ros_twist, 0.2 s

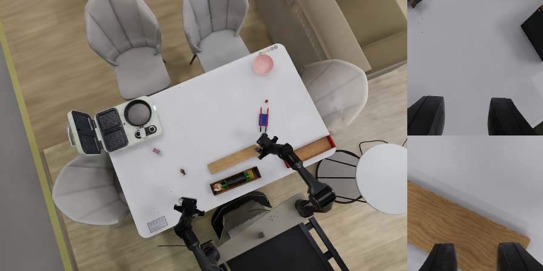R 403 -201 101, 33 23 -91, 43 -90 -7, 24. L 285 271 154, 31 -28 -91, -61 -79 3, 25. Camera 401 135 1497, 13 -5 -99, -42 -91 -1

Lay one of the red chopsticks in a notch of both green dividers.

right_twist: {linear: {x: 0.018, y: -0.016, z: 0.000}, angular: {x: -0.02, y: 0.01, z: -0.17}}
right_gripper: {position: 0.026}
left_twist: {linear: {x: -0.002, y: 0.028, z: 0.002}, angular: {x: 0.01, y: 0.02, z: 0.18}}
left_gripper: {position: 0.026}
